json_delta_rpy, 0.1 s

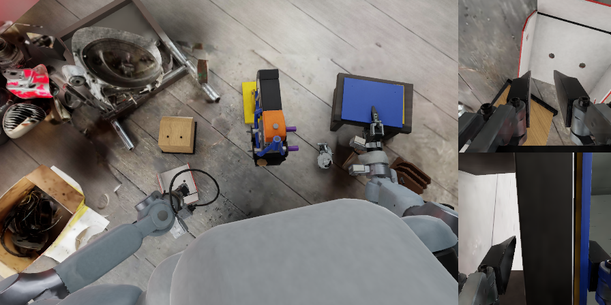R 406 -560 114, 97 -25 -7, 6 -3 100, 51. L 285 156 93, 37 -18 -91, -29 91 -31, 22. Camera 102 32 1203, 24 -5 -97, -22 -98 0

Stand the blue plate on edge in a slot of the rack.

{"right": {"position": {"x": -6.5, "y": 2.6, "z": 0.0}, "grip": 0.50}, "left": {"position": {"x": -1.3, "y": -15.1, "z": 4.0}, "rotation": {"roll": -3.4, "pitch": 1.2, "yaw": 1.5}, "grip": 0.22}}
